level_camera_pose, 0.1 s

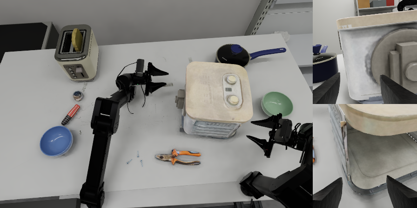R 356 720 265, -75 49 45, 47 -9 88, 58. L 25 725 513, 99 -11 -9, -8 10 -99, 49. Camera 857, -2 88 47, 100 2 0
R589680316425549545547491588058 L506681378599489491492510401049

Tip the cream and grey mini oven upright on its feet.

done
